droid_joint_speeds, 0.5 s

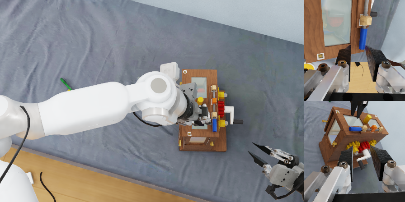R joints -23 16 -54 104 16 21 -5, 405 -126 261, 44 79 -42, 83 -19 52, 25. L joints 5 -49 49 -99 -149 16 -52, 447 8 232, 13 -46 -88, 24 -84 48, 21. Camera 85 59 1417, 31 9 -95, 27 -96 0

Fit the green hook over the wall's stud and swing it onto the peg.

[0.00, 0.00, 0.00, 0.00, 0.00, 0.00, 0.00, 0.74, 0.14, 0.17, -0.12, -0.15, 0.21, -0.27, -0.12, 0.79]
